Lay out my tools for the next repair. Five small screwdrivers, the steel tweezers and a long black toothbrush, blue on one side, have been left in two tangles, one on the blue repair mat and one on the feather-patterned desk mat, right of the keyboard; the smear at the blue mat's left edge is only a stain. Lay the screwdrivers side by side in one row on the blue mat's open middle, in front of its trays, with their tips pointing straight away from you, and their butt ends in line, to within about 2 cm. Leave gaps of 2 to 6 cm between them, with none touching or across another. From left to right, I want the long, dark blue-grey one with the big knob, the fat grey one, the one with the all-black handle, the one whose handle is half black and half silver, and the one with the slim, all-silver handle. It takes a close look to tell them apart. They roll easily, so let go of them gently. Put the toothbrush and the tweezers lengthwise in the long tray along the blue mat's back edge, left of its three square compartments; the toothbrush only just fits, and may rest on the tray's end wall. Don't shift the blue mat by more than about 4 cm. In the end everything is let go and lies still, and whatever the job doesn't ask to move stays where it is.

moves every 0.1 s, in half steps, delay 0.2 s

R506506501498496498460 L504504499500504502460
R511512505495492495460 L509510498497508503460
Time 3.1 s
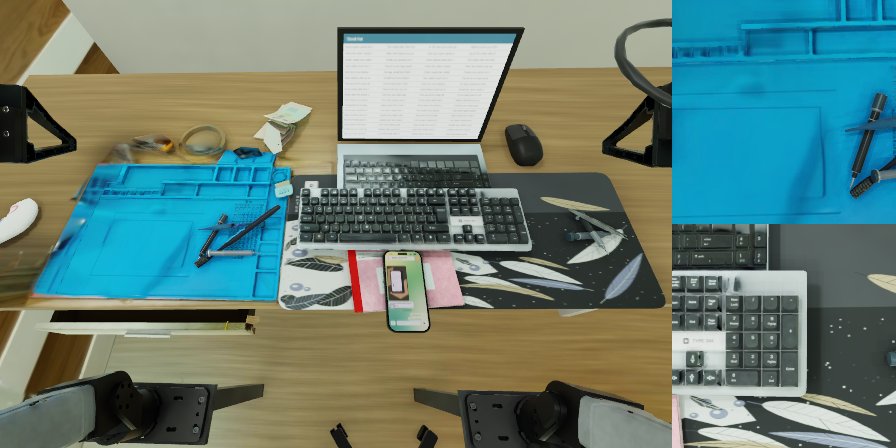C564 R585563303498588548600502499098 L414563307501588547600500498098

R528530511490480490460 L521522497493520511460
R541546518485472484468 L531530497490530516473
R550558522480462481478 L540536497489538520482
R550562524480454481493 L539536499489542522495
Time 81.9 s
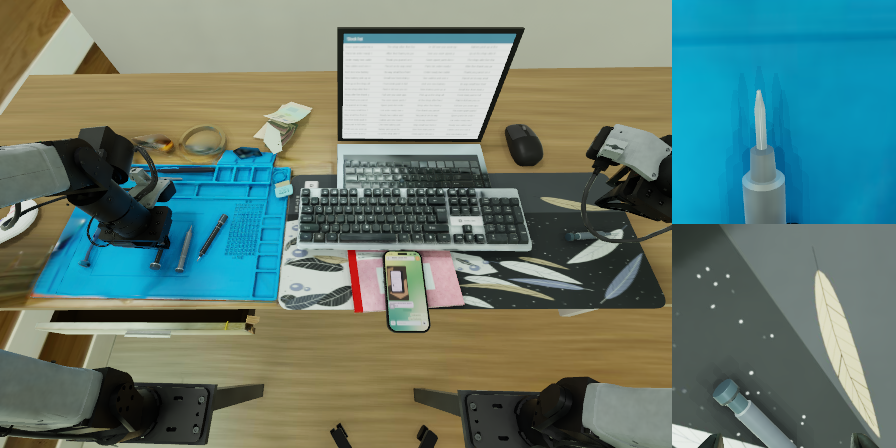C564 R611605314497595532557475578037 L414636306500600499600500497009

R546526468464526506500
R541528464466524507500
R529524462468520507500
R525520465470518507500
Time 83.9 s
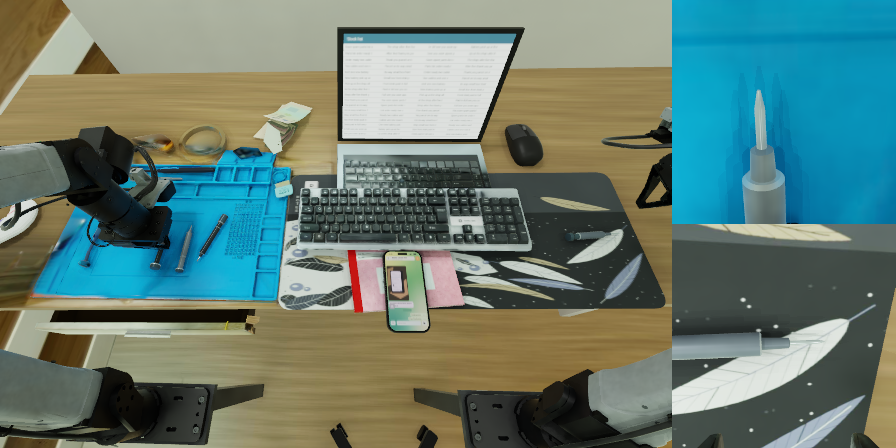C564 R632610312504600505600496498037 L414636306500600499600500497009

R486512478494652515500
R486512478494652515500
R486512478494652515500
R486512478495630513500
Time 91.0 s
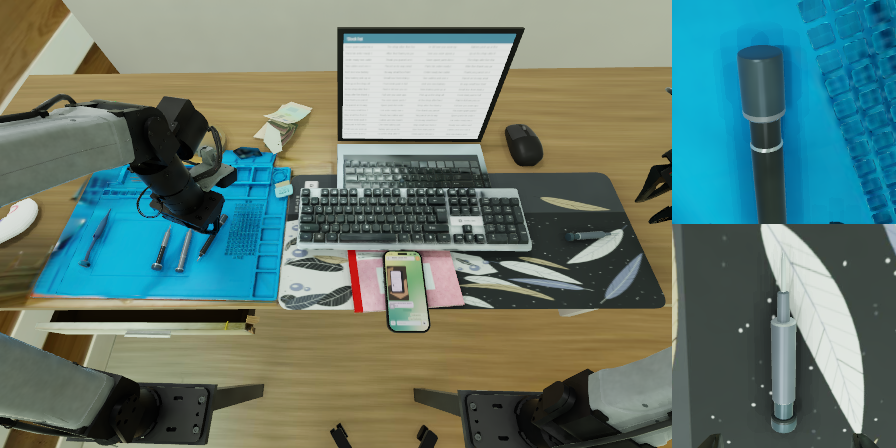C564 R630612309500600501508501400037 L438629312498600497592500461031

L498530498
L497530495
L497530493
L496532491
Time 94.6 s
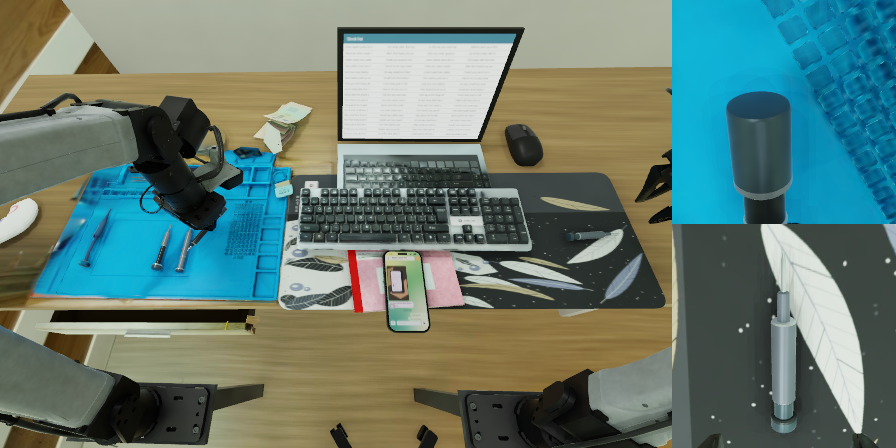C564 R630612309500600501508501400037 L438629313498600497584500445009

L492466517507560497491
L492468517507560497491
L490472516504562499491
L492474517504562499491
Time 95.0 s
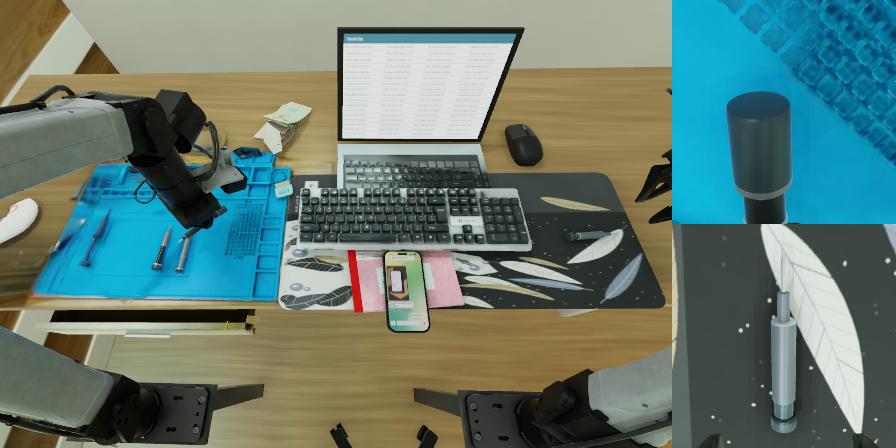C564 R630612309500600501508501400037 L437627314498600497566499425009

L492476519504562499491
L490482516504562499491
L491484514502562498491
L490488516502562498491
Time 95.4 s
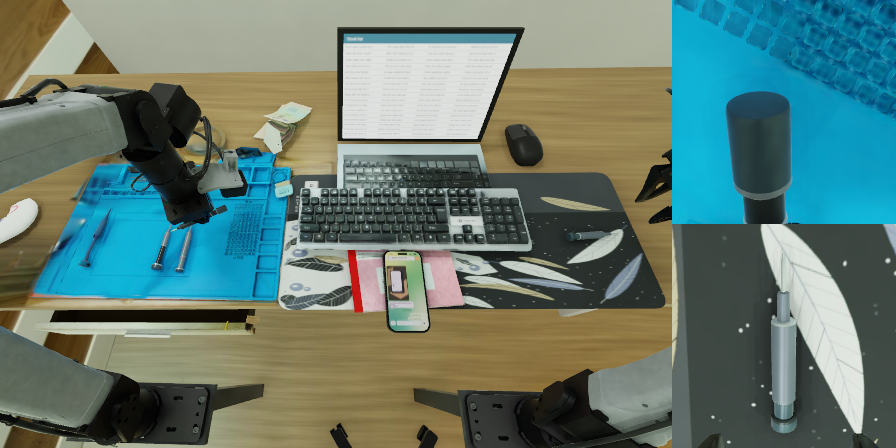C564 R630612309500600501508501400037 L436625316498600499542499409009

L492488517502562498491
L492490517502562500491
L494492517502562500491
L494494519502562500491
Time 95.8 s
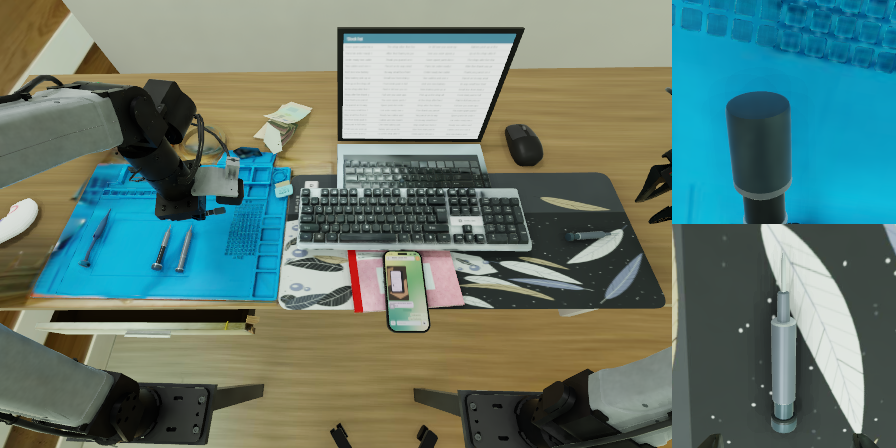C564 R630612309500600501508501400037 L435625318498600499515500401009

L492496519502562500491
L490500518502562498491
L491504521504562499491
L493516521504556499491
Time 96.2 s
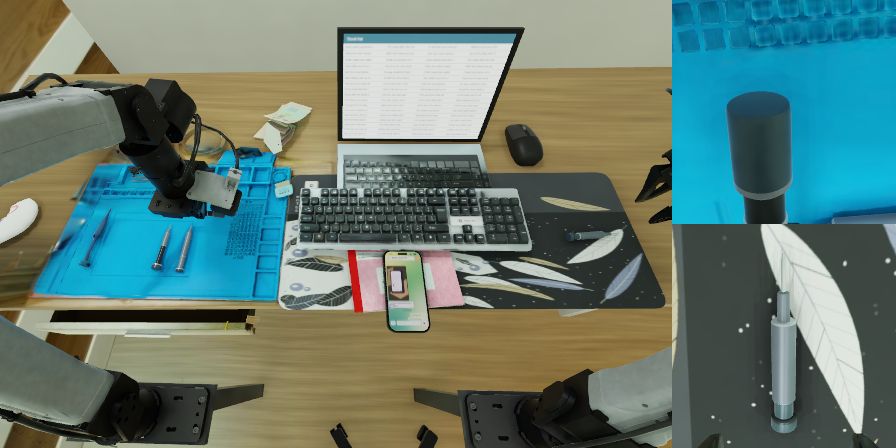C564 R630612309500600501508501400037 L435626319498600499486499401009

L496524519504546499491
L495524513502536498491
L494524507500522500491
L495522503500514500491
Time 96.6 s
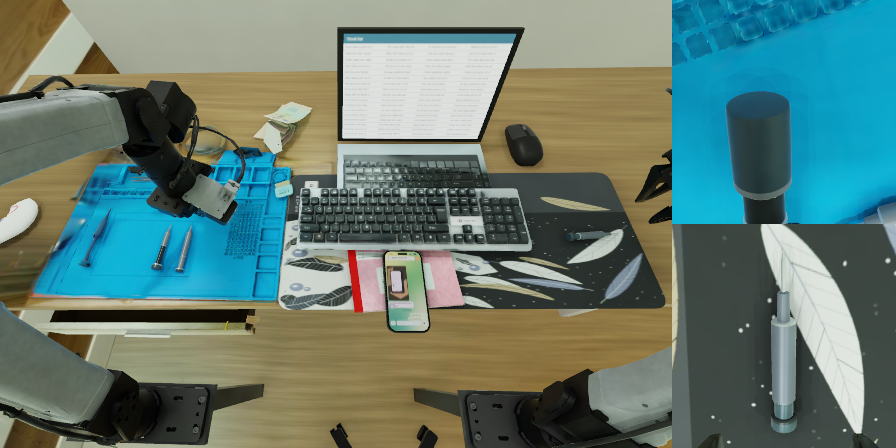C564 R630612309500600501508501400037 L434629321498600501463500407009

L498522502500508500491
L497520497
L497518497
L496518499
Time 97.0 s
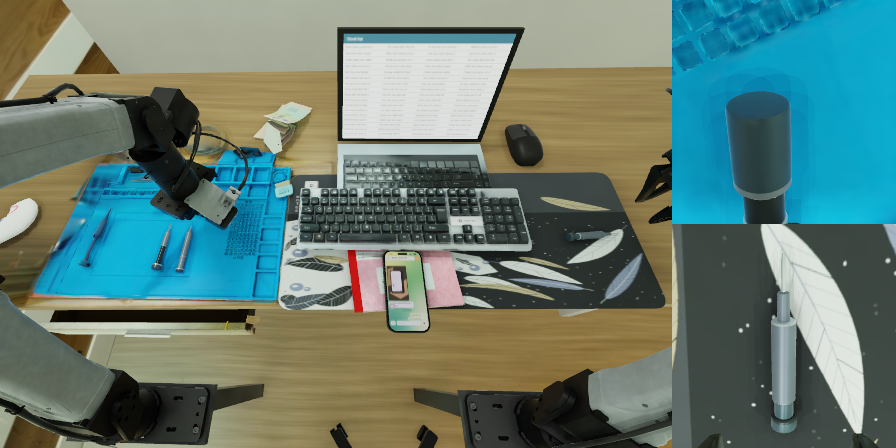C564 R630612309500600501508501400037 L434632322499600501457500410009

L496520499
L496516499
L497510497
L497504497
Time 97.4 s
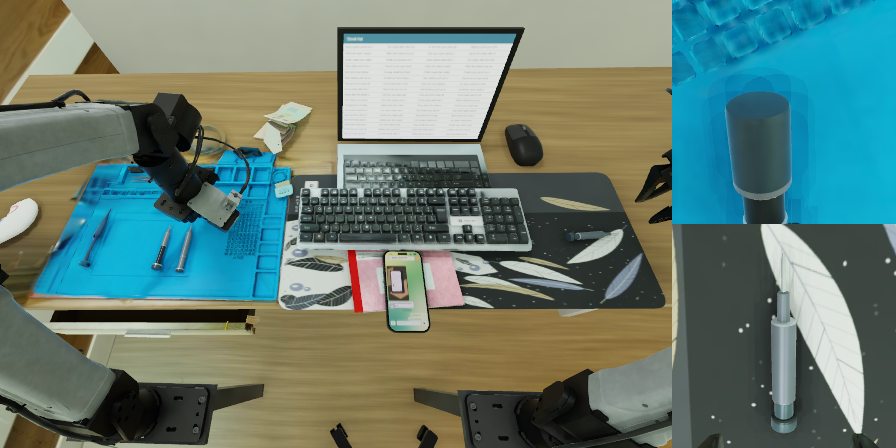C564 R630612309500600501508501400037 L434634322499600502456501410009

L497502497
L497502495
L497502495
L497502495
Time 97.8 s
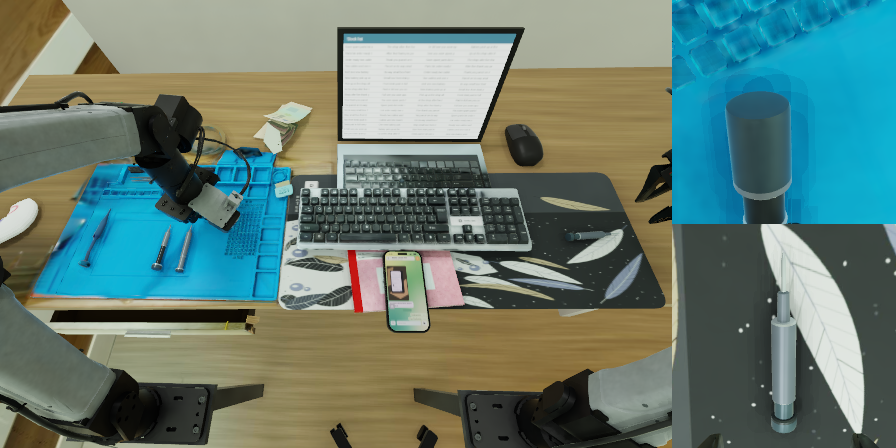C564 R630612309500600501508501400037 L434635323499600502456501410009

L497502495
L498502498
L498500498
hold
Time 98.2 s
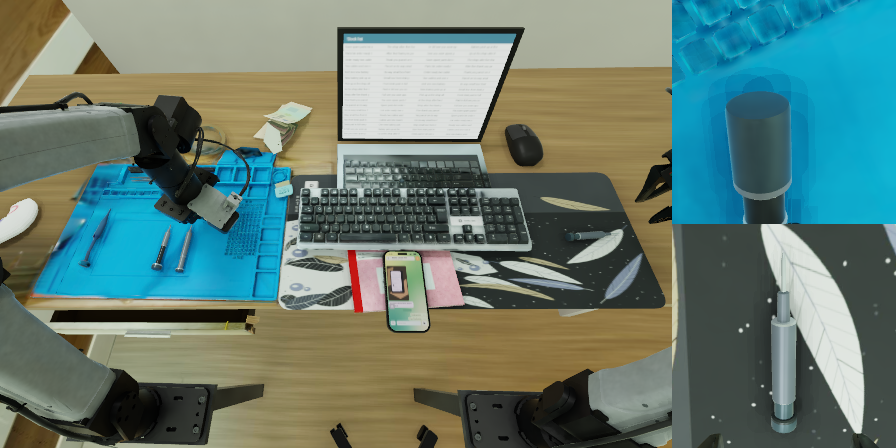C564 R630612309500600501508501400037 L434635322499600502455501411009

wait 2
R492514500 L500500498498500500531
R482526500 L500500498500500500531
R466550496 L500500498500500500523
R451562497
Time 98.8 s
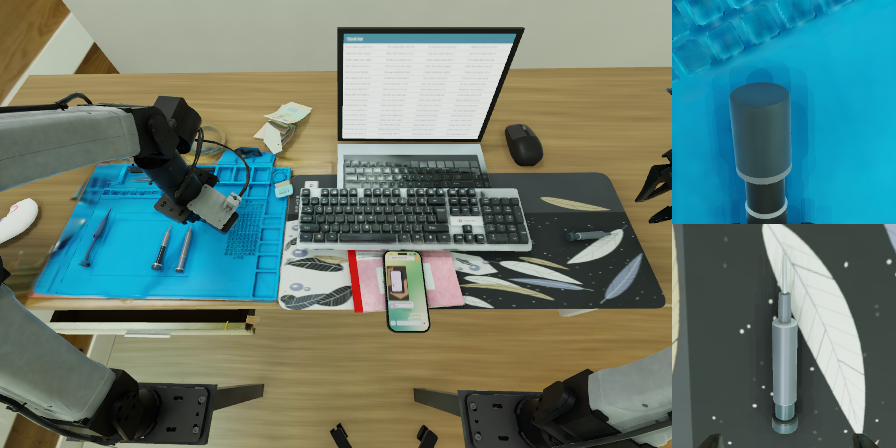C564 R630612309500600501508501400037 L433635322499600501455500411027

R448562502505502497500
R463564510508504494500 L500492500
R476570513510506492500 L500486500
R491554514510506494500 L500486500
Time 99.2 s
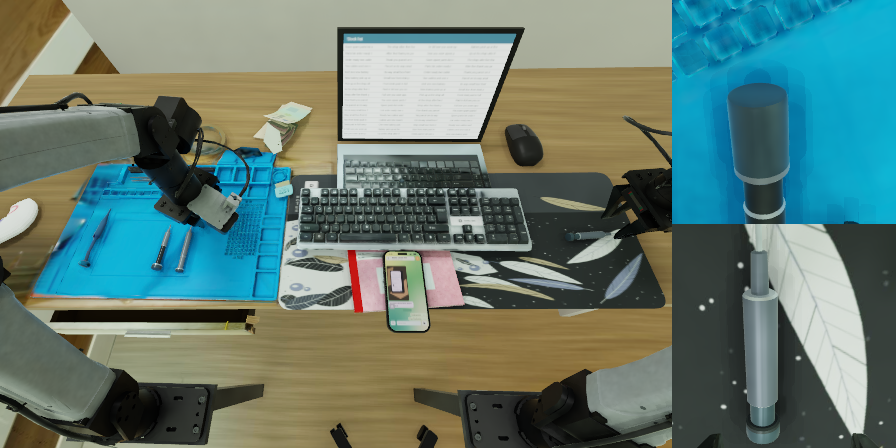C564 R622623307497600497509497400037 L433635322498600501455500411039

R499542514508504494500 L502470502
R505536513507502495500 L501456506
R501540506 L502448509
R496546499 L503444515507500497500
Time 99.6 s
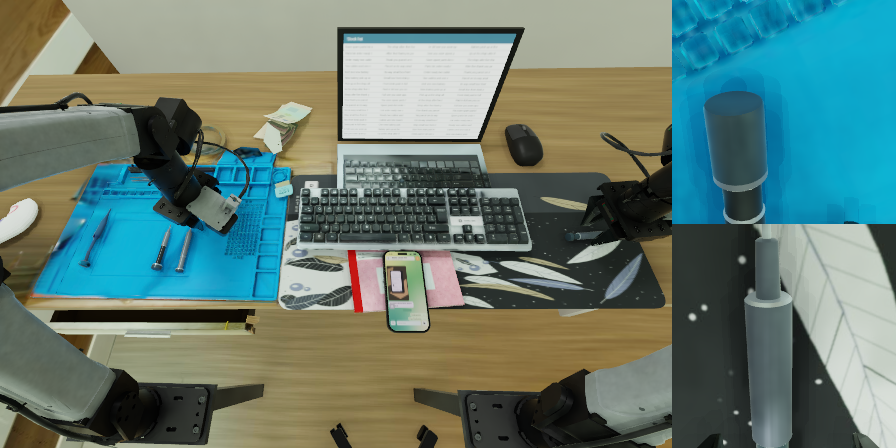C564 R620631308500600501507501400037 L433635320498600498455497411039

R495538497 L503452513509478498500
R495532497 L501460513509454498500
R493524494 L502468511509414498500
R492522492 L503470513509380498500
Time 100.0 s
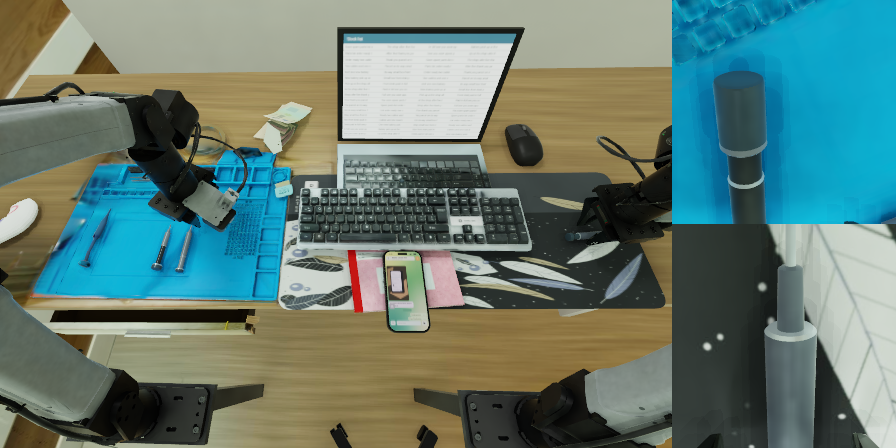C564 R621634309501600503507503400037 L433632320498600497459496409039

R492522492 L503470515511356498500
R490522490493502503500 L504470517511344498500
R490520491493502503500 L504470517511338498500
R493512494 L504470517513336499500
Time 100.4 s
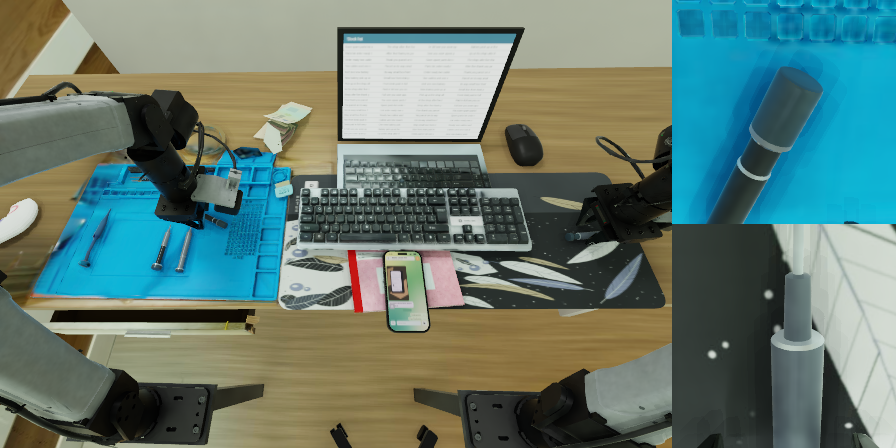C564 R621635309501600503507503400037 L433631319498600496510496401039

R498504498 L504470519513334499500
L503472521513334499500
L503472521513334499500
L503472521513334499500
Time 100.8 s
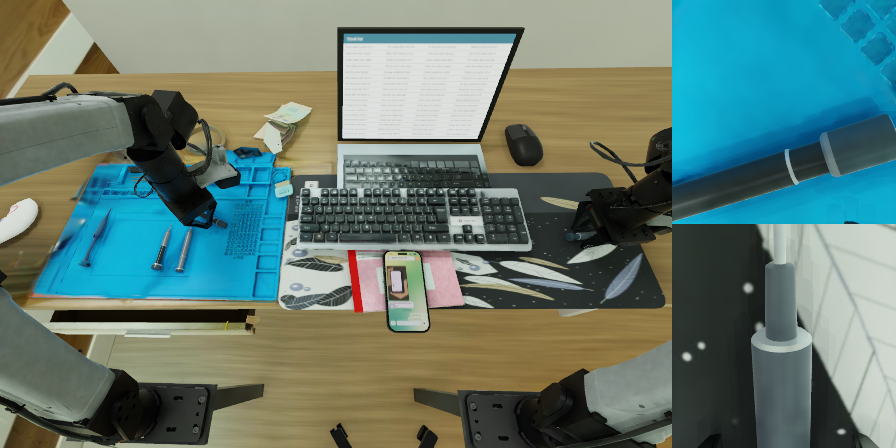C564 R620637308500600501507501400037 L433631319498600495576498435039

L503472521513332499500
L503472521512332501500
L503472521512332501500
L501472521512332501500
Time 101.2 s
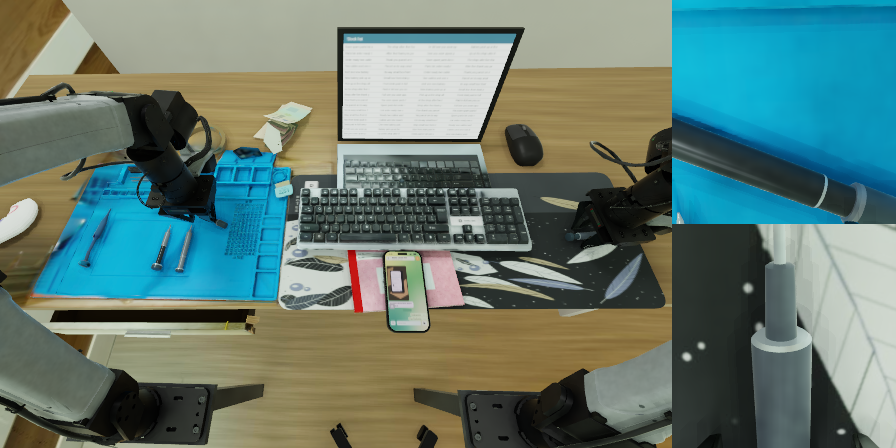C564 R620637308500600501507501400037 L433631318499600495600501508039

L501472521512356501500
L501472521512378501500
L501480523512420501500
L500490525512450501500
